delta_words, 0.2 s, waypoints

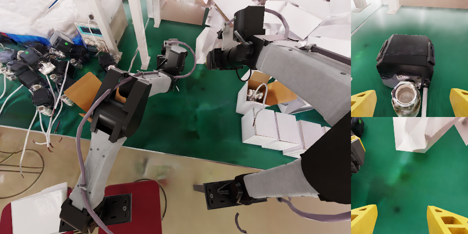R 182 392 419, -8 76 65, 99 1 12, 49. L 1 502 550, -7 36 93, 100 0 8, 72. Camera 553, 5 91 42, 100 -5 0

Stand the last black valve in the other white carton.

R down 1 away 1 tipaway 0 open 1 L left 7 down 10 away 7 tipnear 1 cw 1 close 1
